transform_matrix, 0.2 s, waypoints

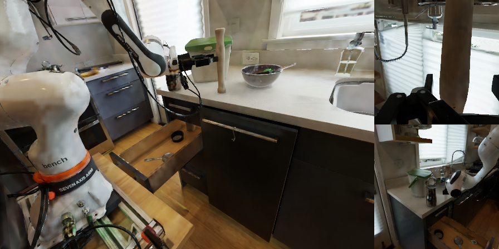R 671 -51 171, 72 -70 2, 70 72 1, 72. Camera -18 -499 312, 61 61 -51, 65 -75 -13
matrix: 0.020 0.696 0.718 0.671 -0.010 0.718 -0.696 -0.051 -1.000 0.007 0.021 0.171; gripper: 0.072

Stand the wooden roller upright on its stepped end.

matrix: 0.003 0.708 0.707 0.636 0.015 0.707 -0.708 -0.026 -1.000 0.013 -0.008 0.204
